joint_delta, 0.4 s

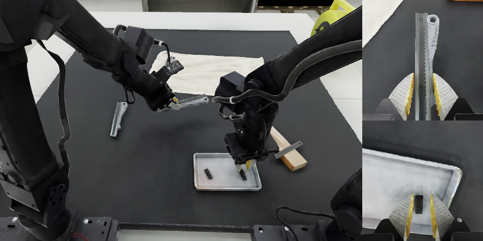R joints 41 92 40 -39 -1 26, 176 -117 23, 0 0 -100, 24 -97 0, 18. L joints -17 101 49 -5 27 34, 341 57 77, 31 -60 -74, -89 -46 0, 22. Camera -185 19 509, 73 3 -69, 4 -100 0

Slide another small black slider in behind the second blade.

R504512500506501511499 L500500500500500500478
